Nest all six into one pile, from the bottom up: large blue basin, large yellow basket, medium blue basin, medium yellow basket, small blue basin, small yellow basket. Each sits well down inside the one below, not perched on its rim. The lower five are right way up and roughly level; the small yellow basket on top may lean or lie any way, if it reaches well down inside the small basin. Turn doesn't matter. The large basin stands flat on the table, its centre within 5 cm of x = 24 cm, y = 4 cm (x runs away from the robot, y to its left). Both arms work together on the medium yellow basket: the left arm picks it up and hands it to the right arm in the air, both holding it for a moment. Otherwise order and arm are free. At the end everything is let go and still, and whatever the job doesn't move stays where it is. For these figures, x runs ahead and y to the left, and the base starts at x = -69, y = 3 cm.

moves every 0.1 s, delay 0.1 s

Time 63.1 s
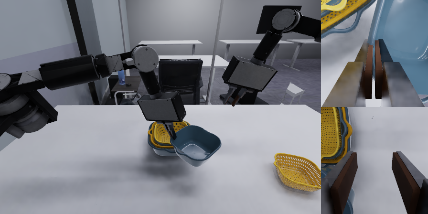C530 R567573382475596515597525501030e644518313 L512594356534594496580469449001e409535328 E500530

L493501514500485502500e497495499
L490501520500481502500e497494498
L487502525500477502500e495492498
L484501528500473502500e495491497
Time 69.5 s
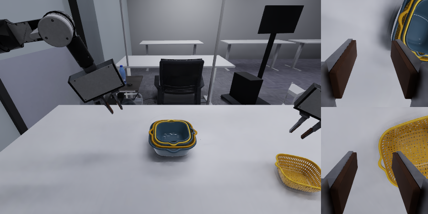C530 R627595350479596519571528435030e694533272 L459573372525594522591470527030e367517319 E500530

R530535442495520507500e534537437
R520531448496518507500e524534444
R511526456497514506500e517531452
R505519467497510505500e510523465
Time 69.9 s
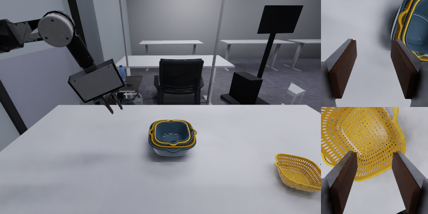C530 R636607329475595519550530419030e706545251 L459573372525594522591470527030e367517319 E500530

R502511481499505503500e505513480
R501504493e502505492
hold
hold
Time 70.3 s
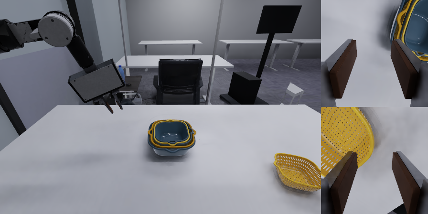C530 R637612322473594520544530415030e708551242 L459573372525594522591470527030e367517319 E500530

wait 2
R500505503
R499510505
R499511504
R500511504
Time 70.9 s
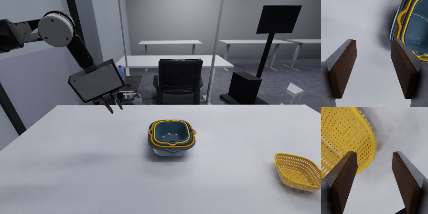C530 R637614324473594520544530415030e708551243 L459573372525594522591470527030e367517319 E500530

R499511504
R497512502
R497512502
R497511502
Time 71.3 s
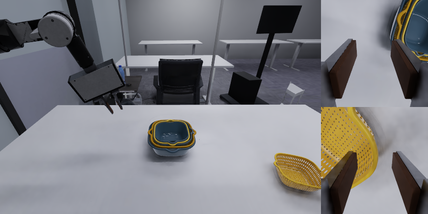C530 R636620326473594520544530415030e708551245 L459573372525594522591470527030e367517319 E500530

R498508501499500500490
R499505500499500500490
R499503500500500500476
R500501500500500500478
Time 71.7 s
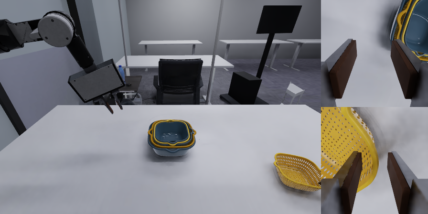C530 R635622326473594519544530415012e708550246 L459573372525594522591470527030e367517319 E500530

hold
hold
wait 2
R500494500
R500488500
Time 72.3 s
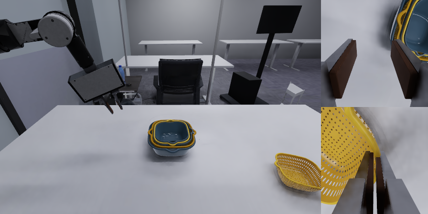C530 R635622326473594519544530415002e707550246 L459573372525594522591470527030e367517319 E500530

R497478501
R495470502e497486504
R491469505e495483508
R488470506
